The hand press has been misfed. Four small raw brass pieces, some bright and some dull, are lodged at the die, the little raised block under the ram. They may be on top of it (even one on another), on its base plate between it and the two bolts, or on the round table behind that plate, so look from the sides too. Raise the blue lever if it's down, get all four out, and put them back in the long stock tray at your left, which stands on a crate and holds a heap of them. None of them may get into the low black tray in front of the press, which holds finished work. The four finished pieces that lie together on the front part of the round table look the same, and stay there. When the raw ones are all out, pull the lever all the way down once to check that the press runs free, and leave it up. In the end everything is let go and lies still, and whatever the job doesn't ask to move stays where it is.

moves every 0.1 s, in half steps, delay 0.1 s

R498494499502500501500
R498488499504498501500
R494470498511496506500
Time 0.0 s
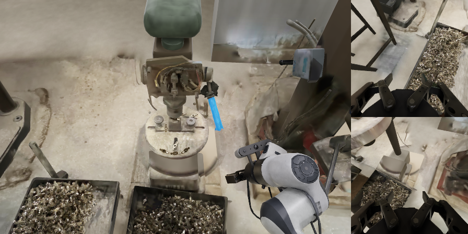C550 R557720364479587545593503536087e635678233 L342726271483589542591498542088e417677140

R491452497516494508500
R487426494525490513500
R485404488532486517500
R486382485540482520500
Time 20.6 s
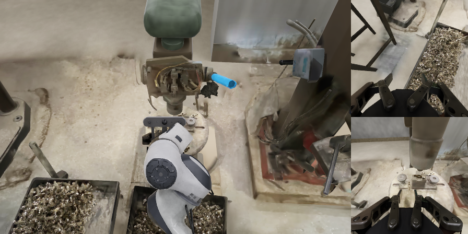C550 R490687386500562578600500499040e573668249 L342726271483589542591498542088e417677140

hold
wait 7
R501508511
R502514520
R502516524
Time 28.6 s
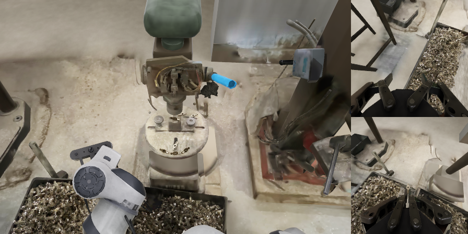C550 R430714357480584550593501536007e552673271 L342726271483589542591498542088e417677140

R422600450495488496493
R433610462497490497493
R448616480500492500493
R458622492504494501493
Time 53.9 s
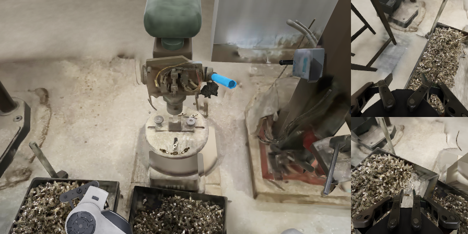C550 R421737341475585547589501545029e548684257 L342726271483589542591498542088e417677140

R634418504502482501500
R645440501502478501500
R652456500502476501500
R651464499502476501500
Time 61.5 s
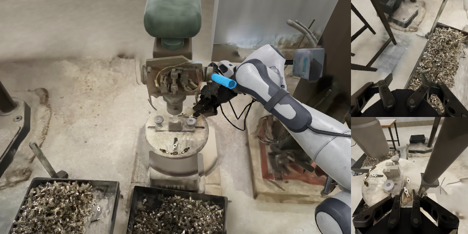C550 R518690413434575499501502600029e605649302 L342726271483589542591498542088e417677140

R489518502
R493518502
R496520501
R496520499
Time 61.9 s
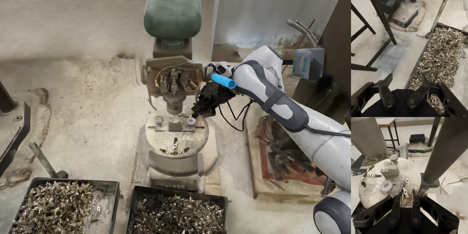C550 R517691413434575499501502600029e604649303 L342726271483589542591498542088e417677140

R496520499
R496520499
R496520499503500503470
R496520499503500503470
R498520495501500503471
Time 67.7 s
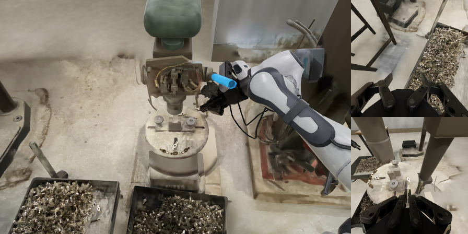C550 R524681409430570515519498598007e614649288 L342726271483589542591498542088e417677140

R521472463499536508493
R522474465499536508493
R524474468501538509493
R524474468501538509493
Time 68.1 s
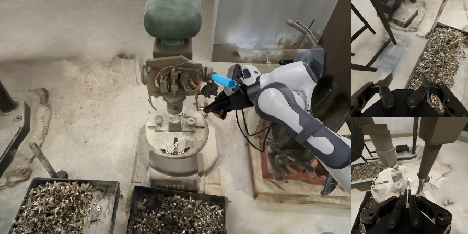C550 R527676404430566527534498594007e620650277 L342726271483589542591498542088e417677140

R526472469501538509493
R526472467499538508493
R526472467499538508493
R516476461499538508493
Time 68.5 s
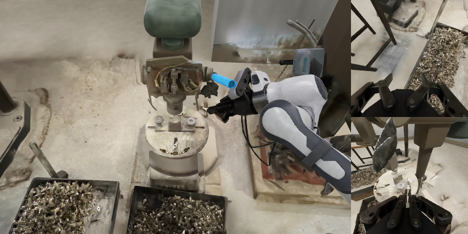C550 R530672399432562539548498588007e623653266 L342726271483589542591498542088e417677140

R506480453498538506493
R482494441497536503493
R463506430494532498493
R439518418493530496493
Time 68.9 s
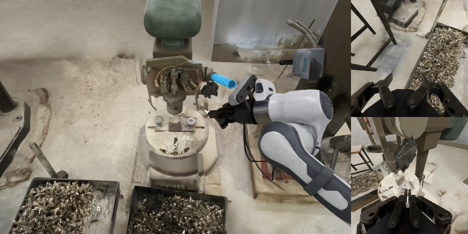C550 R527670389437561548560500580007e622657256 L342726271483589542591498542088e417677140

R425526411492528493493
R408526417490528492493
R396526426491528490493
R383520453490528492493
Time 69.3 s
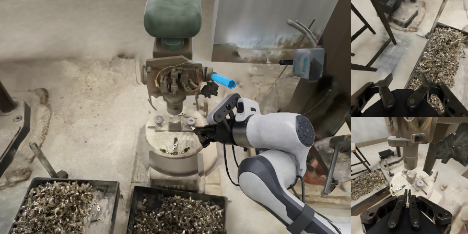C550 R512674374444565551568500574007e617661248 L342726271483589542591498542088e417677140

R369514476490526492493
R357502510491524495493
R343494537489522496493
R332492558487518500493
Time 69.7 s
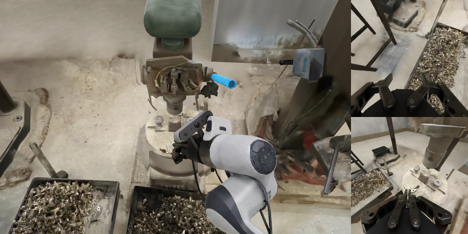C550 R494678367454568557575495566007e606660248 L342726271483589542591498542088e417677140

R326488569484516503493
R323490566484514505493
R322492557483514507493
R330506528481512506493
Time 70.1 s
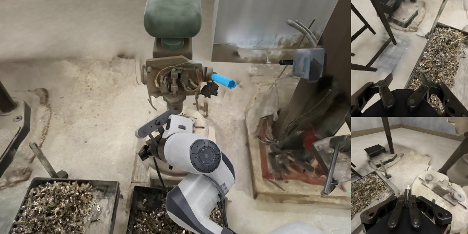C550 R471682373462570560580493560007e591656261 L342726271483589542591498542088e417677140

R344512505479512505493
R390498500480510508493
R408502479480510510493
R418510461480512508493
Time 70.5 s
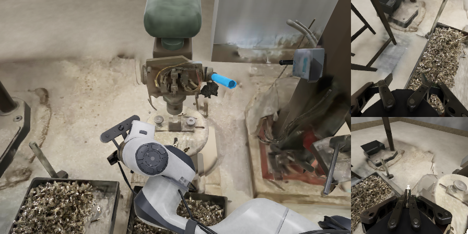C550 R453690371465574557581493558007e580654274 L342726271483589542591498542088e417677140

R418530438483512507493
R417542423484514505493
R420546419484516503493
R419548421487518502493
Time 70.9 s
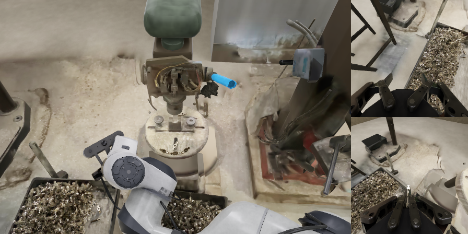C550 R440703357468581550582497558007e572658275 L342726271483589542591498542088e417677140

R413548426489518501493
R409550426491518501493
R405552425490516503493
R403552424490514505493
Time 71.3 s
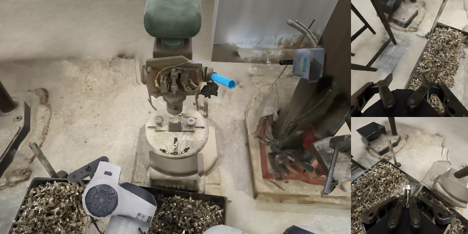C550 R431718343474584547584496554007e562665269 L342726271483589542591498542088e417677140

R411560433490514505493
R418566442489512507493
R435576463491510507493
R446582477492508510493
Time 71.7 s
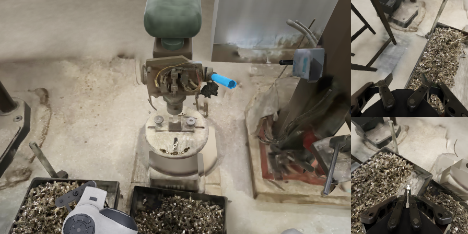C550 R423737332479587545586494551007e552675265 L342726271483589542591498542088e417677140

R455578491494508513493
R461574497495506515493
R465560498495506515493
R467548497492506516493
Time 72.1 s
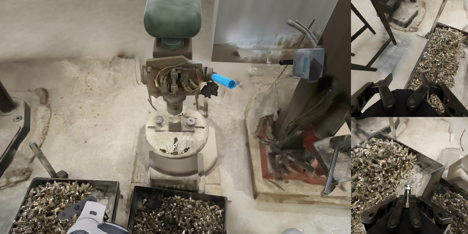C550 R422756332481587546586492551007e547682261 L342726271483589542591498542088e417677140

R466528495492506516493
R464514494492506516493
R465498492492504516493
R463486491490504518493
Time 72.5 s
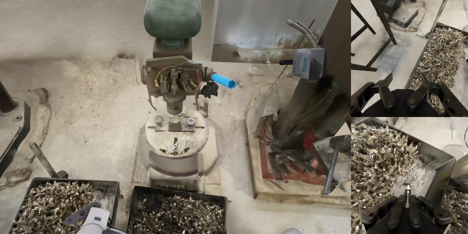C550 R422766332481586547586491550007e546685260 L342726271483589542591498542088e417677140

R463476491490504518493
R465472492490504516493
R465470492491506514493
R465470492491506514493
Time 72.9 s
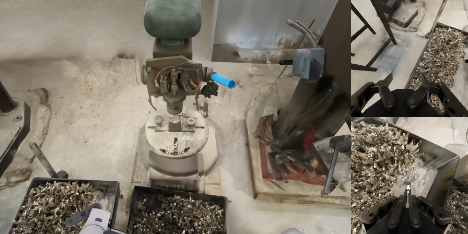C550 R422766332480586547586493551007e545686259 L342726271483589542591498542088e417677140

R465470492491506514514
R465470492491506514512
R465470492491506514512
R467470491491506514500
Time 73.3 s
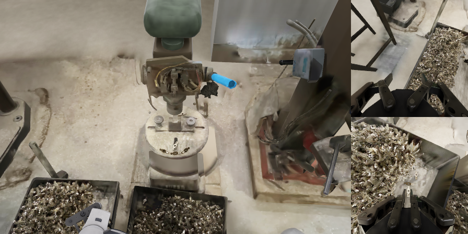C550 R421766332479586546586494550019e545686260 L342726271483589542591498542088e417677140

R470470494494504513500
R475472493495502509500
R477476492496500507500
R479476493497500508500
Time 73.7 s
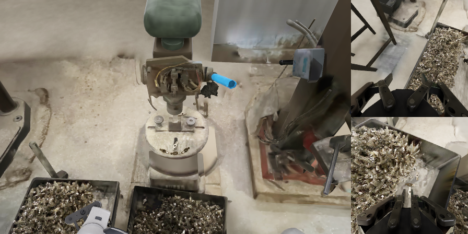C550 R420765332478587545587497549019e545686260 L342726271483589542591498542088e417677140

R480478491497500508500
R480478491497500508500
R480478491498500506500
R480478491496500505500
R480478491496500505500
R480478491496500505500
R482478492496500505500
R482480492496500505500
R486482493
R489486494
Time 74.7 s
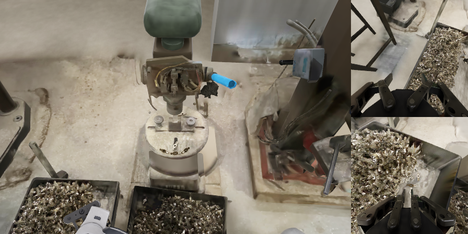C550 R419764332477586545587498549019e545686260 L342726271483589542591498542088e417677140

R489488494
R489488494
R491488495
R494490494
R496490494
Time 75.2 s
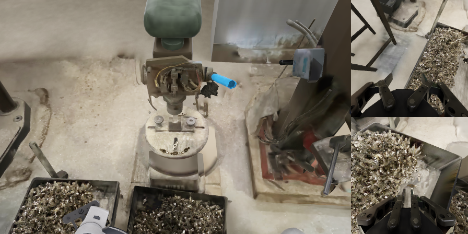C550 R418764332476586544587499549019e545686261 L342726271483589542591498542088e417677140

R498492495
R499494496
R499494496
R499494496
R499494497
R499496497
R501496498
R501496498
R499496497
R499496497
R499496497
R499496497
R499496497
R501488498
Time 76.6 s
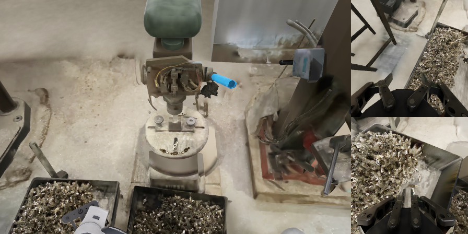C550 R417763332476587544587499549019e545686261 L342726271483589542591498542088e417677140

R501482498
R501460498
R503440499
R508406501
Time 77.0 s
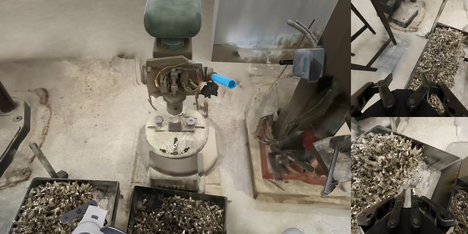C550 R416760331476587543587500549019e545685261 L342726271483589542591498542088e417677140

R515382501
R539366499502496501511
R560362497504492501511
R597378493506484500511
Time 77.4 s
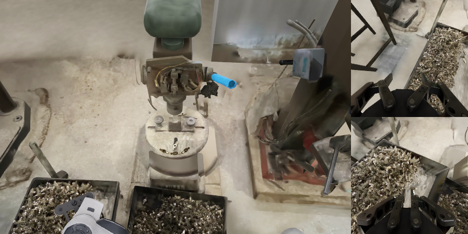C550 R417741332473586544588503548029e550679261 L342726271483589542591498542088e417677140

R629402489506480500500
R659434487506476500500
R673460483504474501500
R680484480502472501500
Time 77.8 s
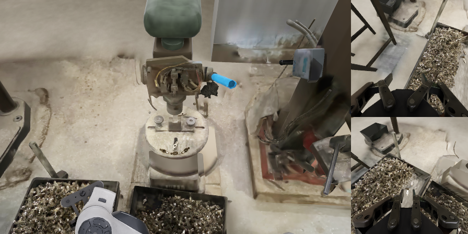C550 R432721332467582547584502554030e567668257 L342726271483589542591498542088e417677140

R679500479501470498500
R673506482503468499500
R668502486506468500500
R663494488508470501500
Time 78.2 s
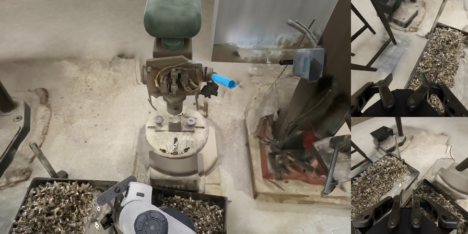C550 R456714329459581542576505565030e593658254 L342726271483589542591498542088e417677140

R666486492511474504500
R671474495515478505500
R679468496519478507500
R684468494519480507500
